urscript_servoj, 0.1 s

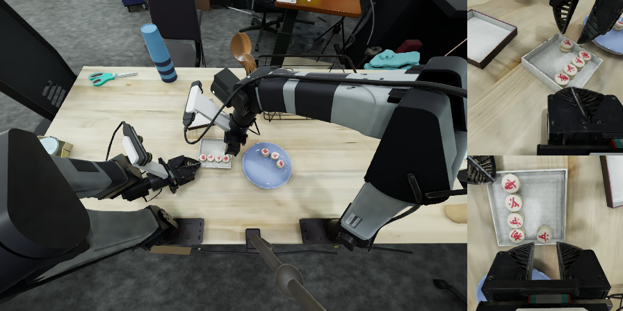R joints 45 115 87 -52 -8 -41, 278 73 42, 2 23 -97, 100 -6 0, 36. L joints 36 86 16 -26 68 88, 206 180 31, 52 -77 -37, -79 -60 13, 0. Camera 21 65 525, 40 -1 -92, 0 -100 2
servoj([0.7880, 2.0057, 1.5155, -0.9004, -0.1479, -0.7095]) # right
rq_move(155) # right
servoj([0.6319, 1.5019, 0.2747, -0.4454, 1.1933, 1.5366]) # left
rq_move(255) # left

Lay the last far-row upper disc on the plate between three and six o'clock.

servoj([0.7960, 2.0189, 1.5389, -0.8996, -0.1614, -0.7186]) # right
servoj([0.6338, 1.5021, 0.2711, -0.4439, 1.1689, 1.5348]) # left
